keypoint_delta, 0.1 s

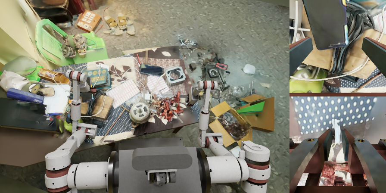R 294 1224 390, 0 100 0, 0 0 -100, 17. L -397 1129 420, -2 100 2, 100 2 7, 78. Camera 1239, -1 94 34, 100 1 0

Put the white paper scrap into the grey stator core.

R500501500501500489501500511 L500500500500500499500500500
